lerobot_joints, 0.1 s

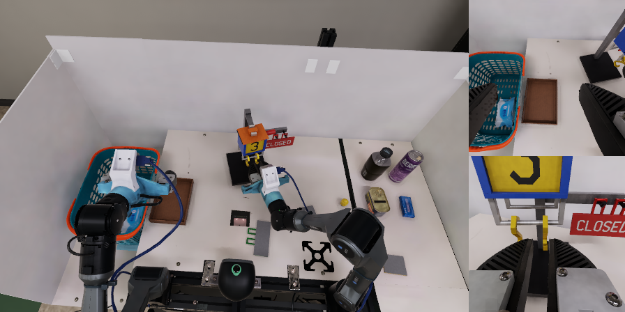R joints 48 103 -41 39 -50 -19, 389 -20 133, 92 32 -22, 33 -94 0, 18. L joints 0 43 -68 -2 69 1, 217 288 328, 78 -1 -63, 0 -100 3, 97. Camera -142 44 952, 57 2 -82, 6 -100 1
{"right_j1.pos": 47.5, "right_j2.pos": 102.8, "right_j3.pos": -40.5, "right_j4.pos": 38.5, "right_j5.pos": -50.2, "right_j6.pos": -19.4, "right_grip.pos": 18, "left_j1.pos": -0.5, "left_j2.pos": 43.0, "left_j3.pos": -68.1, "left_j4.pos": -1.8, "left_j5.pos": 68.7, "left_j6.pos": 0.9, "left_grip.pos": 100}

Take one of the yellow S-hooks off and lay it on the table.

{"right_j1.pos": 45.7, "right_j2.pos": 104.0, "right_j3.pos": -42.0, "right_j4.pos": 36.2, "right_j5.pos": -48.8, "right_j6.pos": -18.2, "right_grip.pos": 17, "left_j1.pos": -0.5, "left_j2.pos": 43.0, "left_j3.pos": -68.1, "left_j4.pos": -1.8, "left_j5.pos": 68.7, "left_j6.pos": 0.9, "left_grip.pos": 100}
